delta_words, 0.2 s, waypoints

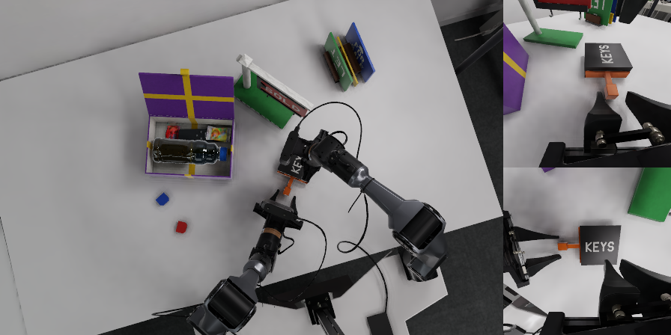R 146 1368 170, -9 99 7, 38 -3 93, 19. L 85 1443 63, 30 58 76, 93 0 -37, 42. Camera 1470, -1 99 10, 100 1 0

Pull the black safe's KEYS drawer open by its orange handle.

R right 0 close 1 L right 6 down 10 away 17 tipaway 0 close 10
